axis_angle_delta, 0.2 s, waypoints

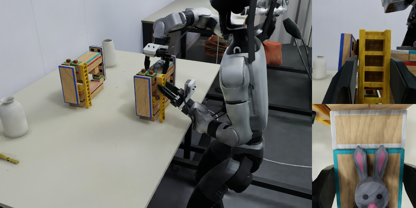R 307 -13 162, 4 33 -94, 100 -8 2, 63. L 252 65 159, 86 -2 51, -4 -100 2, 31. Camera -87 1000 638, 31 -81 -49, -93 -36 0

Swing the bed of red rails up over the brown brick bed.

right position: -0.2 0.1 0.0; rotation: -0.05 0.89 0.45 1.4; gripper: 2.3
left position: 0.3 -0.2 -0.2; rotation: 0.74 0.15 -0.66 1.4; gripper: 0.0
